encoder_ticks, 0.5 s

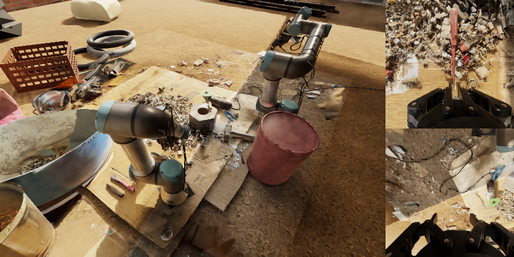R joints 24 -115 103 -91 -65 -62, 372 -669 430, 47 -2 -88, 1 100 -1, 88. L joints 46 -101 148 -138 -90 -156, 298 346 29, 0 0 -100, -93 -38 0, 17. Camera -548 702 1042, 60 -41 -68, -56 -83 0
2324,737,3215,1016,1311,1342,88,2567,901,3736,483,1024,268,17

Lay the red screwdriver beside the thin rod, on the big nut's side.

2324,737,3215,1016,1311,1342,88,2566,924,3745,451,1024,267,17
